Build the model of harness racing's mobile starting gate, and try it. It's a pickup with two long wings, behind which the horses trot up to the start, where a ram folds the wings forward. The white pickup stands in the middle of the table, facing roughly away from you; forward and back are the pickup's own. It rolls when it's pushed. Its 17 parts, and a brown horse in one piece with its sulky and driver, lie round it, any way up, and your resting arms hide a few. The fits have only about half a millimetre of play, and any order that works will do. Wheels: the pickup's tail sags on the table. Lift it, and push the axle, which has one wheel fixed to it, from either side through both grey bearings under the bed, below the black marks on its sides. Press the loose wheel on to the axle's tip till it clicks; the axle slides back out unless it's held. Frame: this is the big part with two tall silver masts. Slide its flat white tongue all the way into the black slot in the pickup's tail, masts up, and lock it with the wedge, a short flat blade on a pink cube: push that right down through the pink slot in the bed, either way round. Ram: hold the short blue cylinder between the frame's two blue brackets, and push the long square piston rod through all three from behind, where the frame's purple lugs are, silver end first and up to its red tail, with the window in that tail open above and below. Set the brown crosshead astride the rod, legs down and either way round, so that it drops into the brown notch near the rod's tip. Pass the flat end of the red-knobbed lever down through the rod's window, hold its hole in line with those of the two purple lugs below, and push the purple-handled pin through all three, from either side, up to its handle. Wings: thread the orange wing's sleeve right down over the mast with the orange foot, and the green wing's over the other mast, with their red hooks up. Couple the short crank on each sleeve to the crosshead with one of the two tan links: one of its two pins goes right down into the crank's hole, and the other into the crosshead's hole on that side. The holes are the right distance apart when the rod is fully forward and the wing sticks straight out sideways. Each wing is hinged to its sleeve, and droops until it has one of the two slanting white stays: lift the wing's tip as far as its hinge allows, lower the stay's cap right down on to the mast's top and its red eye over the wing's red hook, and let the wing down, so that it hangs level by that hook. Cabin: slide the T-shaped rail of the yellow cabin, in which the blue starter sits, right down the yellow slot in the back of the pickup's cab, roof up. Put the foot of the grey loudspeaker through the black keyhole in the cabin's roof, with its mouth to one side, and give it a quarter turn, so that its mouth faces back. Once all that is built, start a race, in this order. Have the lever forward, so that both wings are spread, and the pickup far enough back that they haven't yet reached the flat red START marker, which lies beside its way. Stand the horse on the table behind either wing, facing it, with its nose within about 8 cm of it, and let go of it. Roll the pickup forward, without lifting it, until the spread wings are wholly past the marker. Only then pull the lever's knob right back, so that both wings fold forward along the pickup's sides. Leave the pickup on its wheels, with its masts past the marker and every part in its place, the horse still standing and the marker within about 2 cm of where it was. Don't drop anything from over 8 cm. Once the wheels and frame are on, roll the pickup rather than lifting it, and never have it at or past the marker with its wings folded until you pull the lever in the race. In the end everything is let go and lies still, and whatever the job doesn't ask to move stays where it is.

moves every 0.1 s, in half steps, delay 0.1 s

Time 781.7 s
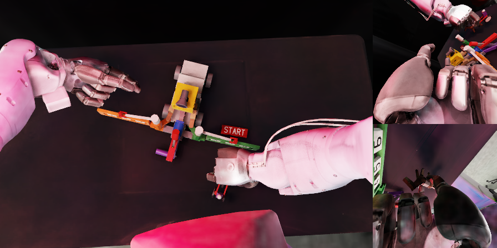C578 R527716263500600501594501467018e569591263 L470672307589506455504598522047e417611243

R492508499500494498490e513514506
R494508499
R494508499500496500490
R494508499
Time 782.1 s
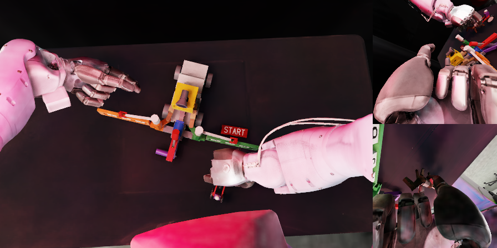C578 R525718263501600501596500471018e570594264 L470672307589506455504598522047e417611243

R494506499
R496506499500496500490
R496506499e512512504
R496504499e516510502
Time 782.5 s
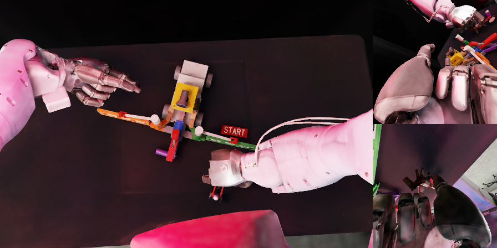C578 R524720262501600501596500473018e569595265 L470672307589506455504598522047e417611243

R498504500
R498506500
R498508502500498500490
R498508502
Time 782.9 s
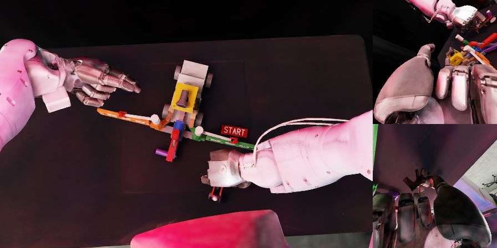C578 R524721262501600501596500473018e571597265 L470672307589506455504598522047e417611243

R498506500
R496506499500498502490
R496506499
R498504500
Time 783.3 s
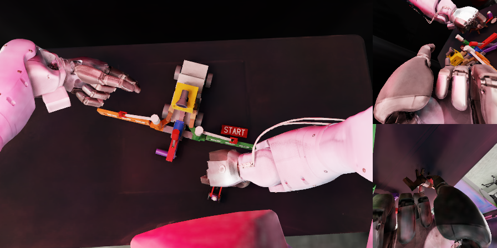C578 R523723262500600500597500474018e570599266 L470672307589506455504598522047e417611243

hold
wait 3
R500504500500496502490
R500506502497496504490
R502506502497496504490
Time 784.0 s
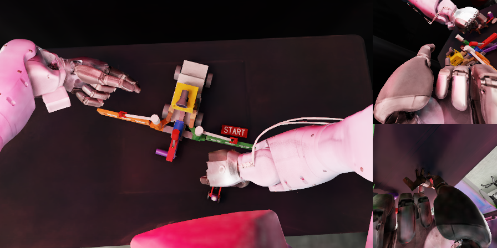C578 R523723262499600500597501476018e570600266 L470672307589506455504598522047e417611243

R504506501
R502506500
R500504500
R500504500
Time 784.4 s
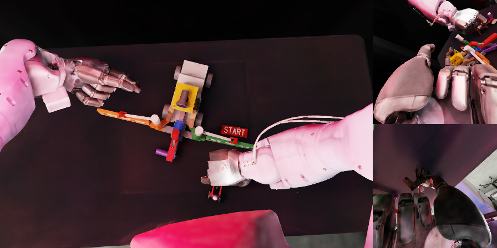C578 R523725263498600499597502477018e571601267 L470672307589506455504598522047e417611243

R500504500e510508501
Re510506501
R500500500
hold
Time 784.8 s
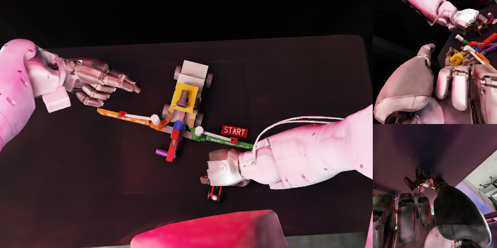C578 R523725263497600499597503477018e572602267 L470672307589506455504598522047e417611243

R502498500
hold
hold
R500500500500500500524
R500500500500500500524
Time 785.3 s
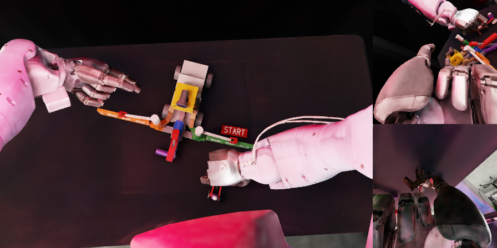C578 R523725263497600499597502477018e572602267 L470672307589506455504598522047e417611243

R500500500500500500518
hold
hold
hold
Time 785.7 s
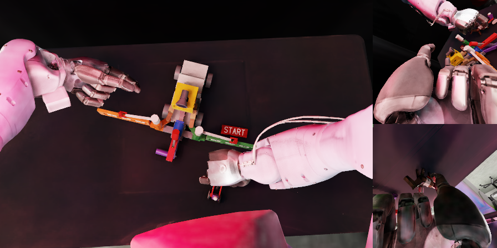C578 R523725263497600499597502477037e572602266 L470672307589506455504598522047e416611243

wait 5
R498488502 L498502498502500500500
R498476502 L499506496504500501500
R496472503 L499506494506500501500
R496472503502500500500 L499506494506502501500
R496472501 L499504494506502501500
